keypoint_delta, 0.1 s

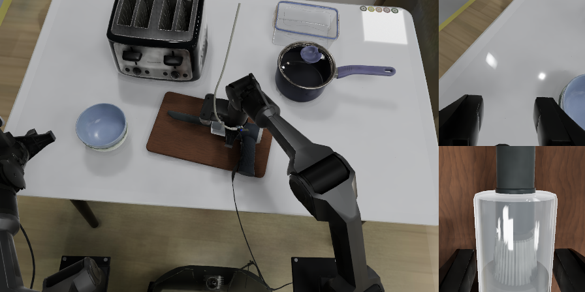R 49 828 413, -8 99 9, 24 -7 97, 56. L -422 671 301, -32 66 68, 90 0 43, 35. Camera 873, 2 92 40, 100 -2 0

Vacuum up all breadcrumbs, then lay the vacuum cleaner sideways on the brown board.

R500504500495501481504498518 L500500500504500502496500498
